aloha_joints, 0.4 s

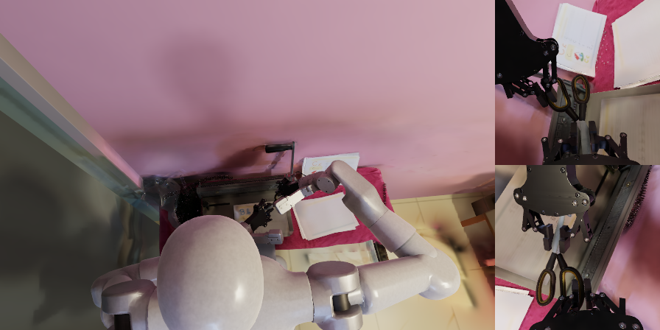R joints 21 68 -36 -113 -5 -9 61, 350 -174 196, 14 53 -83, 74 50 44, 7. L joints -18 26 79 -113 18 39 5, 305 -131 161, 61 -66 -43, -70 -20 -68, 15. Camera 17 -48 1237, 40 -2 -92, -9 -100 -2
[-0.314, 0.458, 1.386, -1.967, 0.315, 0.675, 0.084, 0.21, 0.362, 1.180, -0.624, -1.979, -0.087, -0.157, 1.070, 0.10]

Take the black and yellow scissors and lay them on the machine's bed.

[-0.314, 0.457, 1.386, -1.967, 0.311, 0.678, 0.079, 0.00, 0.363, 1.181, -0.623, -1.979, -0.085, -0.158, 1.073, 0.31]
